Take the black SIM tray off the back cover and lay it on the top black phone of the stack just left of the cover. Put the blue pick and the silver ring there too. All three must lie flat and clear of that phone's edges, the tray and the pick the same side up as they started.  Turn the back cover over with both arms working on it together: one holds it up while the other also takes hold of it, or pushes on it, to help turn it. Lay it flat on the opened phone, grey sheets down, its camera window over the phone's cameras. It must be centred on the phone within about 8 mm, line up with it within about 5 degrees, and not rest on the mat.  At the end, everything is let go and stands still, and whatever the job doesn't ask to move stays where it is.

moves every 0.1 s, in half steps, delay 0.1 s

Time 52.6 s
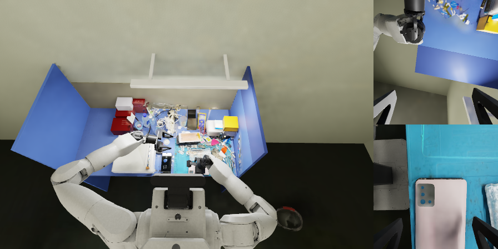C562 R522838339465594499505503600088e610790257 L480777365599512489509517598089e356737295

R513478507e502498499
R502494509e490508498
R494496507
R497502497
R497502495
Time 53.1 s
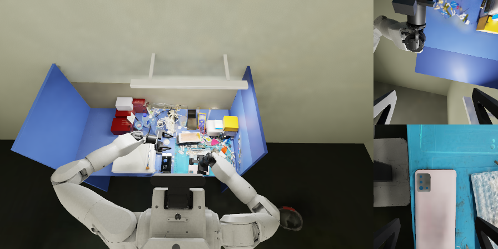C562 R524834341466594500505502600089e612788258 L480777365599512489509517598089e356737295

R500502498
hold
hold
hold
hold
hold
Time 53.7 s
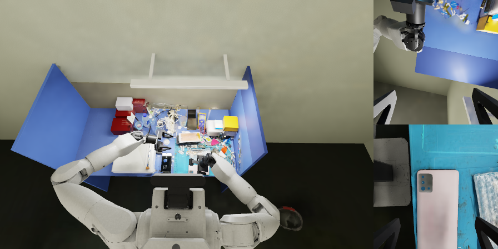C562 R524835340466594500505502600089e612788257 L480777365599512489509517598089e356737295

hold
hold
hold
hold
hold
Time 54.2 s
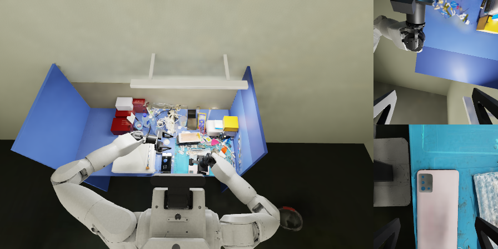C562 R524835340466594500505502600089e612788257 L480777365599512489509517598089e356737295

hold
hold
hold
hold
hold
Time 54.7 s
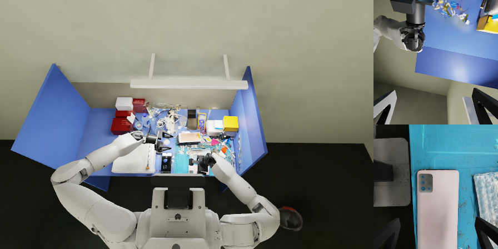C562 R524835340466594500505502600089e612788257 L480777365599512489509517598089e356737295

done
